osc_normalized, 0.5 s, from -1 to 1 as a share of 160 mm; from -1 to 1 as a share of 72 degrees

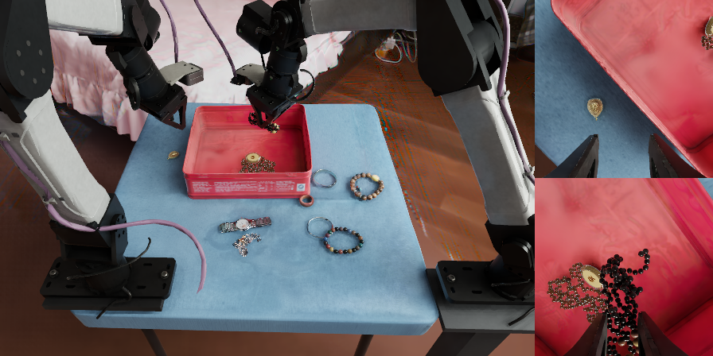R 332 70 99, 18 23 -96, 79 -62 0, 20. L 305 253 118, 26 -21 -94, -64 -77 0, 32. Camera -314 47 557, 72 3 -70, 2 -100 -1

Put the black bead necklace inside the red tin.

[0.186, -0.013, -0.465, 0.008, 0.004, 0.097, 0.87, -0.415, -0.291, -0.006, 0.013, 0.029, 0.050, 0.14]
